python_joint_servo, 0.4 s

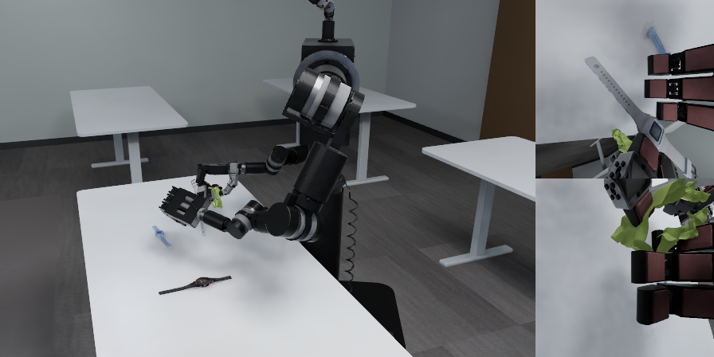R joints 105 -96 -129 -69 -125 16 144, 494 -22 145, 15 98 -12, 89 -18 -41, 0, tips -24 94 154, -16 113 141, -21 96 85, -18 117 63. L joints 66 79 138 65 133 -22 -22, 525 118 166, 2 -95 31, -81 17 57, 31, tips -22 -99 157, -23 -141 156, -40 -148 123, -38 -167 96. Torso joints 14. Base. Camera 45 1869 930, 11 -93 -34, -99 -12 0
right.servo_j([1.837, -1.672, -2.251, -1.209, -2.182, 0.279, 2.510])
right.gripper.move(0.000)
right.move_thumb(-0.024, 0.094, 0.154)
right.move_index(-0.016, 0.113, 0.141)
right.move_middle(-0.021, 0.096, 0.085)
right.move_ring(-0.018, 0.117, 0.063)
left.servo_j([1.149, 1.378, 2.401, 1.137, 2.327, -0.380, -0.391])
left.gripper.move(0.031)
left.move_thumb(-0.022, -0.099, 0.157)
left.move_index(-0.023, -0.141, 0.156)
left.move_middle(-0.040, -0.148, 0.123)
left.move_ring(-0.038, -0.167, 0.096)
torso.move(0.014)
base.move(0.000, 0.000, 0.000)

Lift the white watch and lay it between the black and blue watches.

right.servo_j([1.665, -1.745, -2.101, -1.298, -2.133, 0.277, 2.515])
right.move_index(-0.017, 0.113, 0.142)
right.move_middle(-0.020, 0.096, 0.085)
right.move_ring(-0.018, 0.116, 0.063)
left.servo_j([1.270, 1.491, 2.199, 1.196, 2.231, -0.236, -0.422])
left.gripper.move(0.030)
left.move_thumb(-0.022, -0.098, 0.157)
left.move_index(-0.024, -0.141, 0.156)
left.move_middle(-0.040, -0.149, 0.123)
left.move_ring(-0.038, -0.167, 0.097)
base.move(0.000, 0.000, 0.001)
